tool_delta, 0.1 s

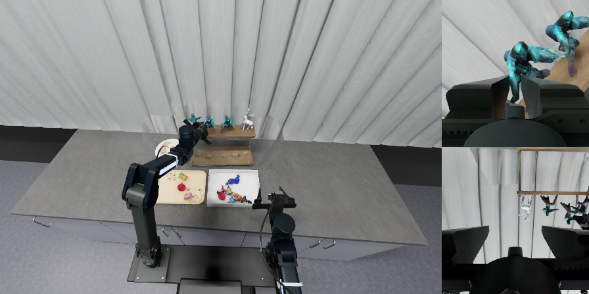R 209 710 347, -1 6 100, -100 1 -1, 84. L -89 636 676, 34 15 93, 70 62 -36, 14. Camera 987, 0 77 63, 100 0 0

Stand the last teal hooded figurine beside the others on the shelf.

R500500500 L489504517500499498486
